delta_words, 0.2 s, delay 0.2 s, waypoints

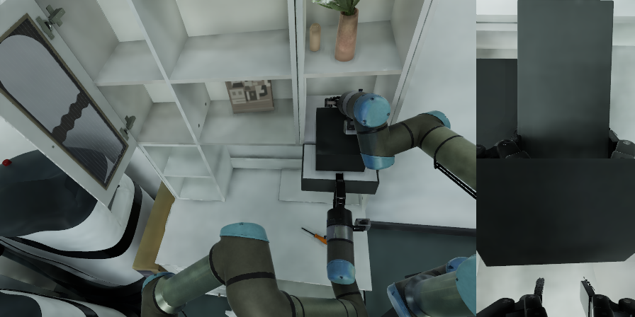R 215 732 750, -4 61 79, -99 -10 3, 40. L 179 896 530, 17 -1 99, 1 100 1, 73. Camera 1388, -15 79 59, 98 18 0

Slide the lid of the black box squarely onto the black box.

R right 32 up 39 near 58 tipnear 6 cw 5 tipleft 11 open 1 L right 0 tipaway 0 close 40
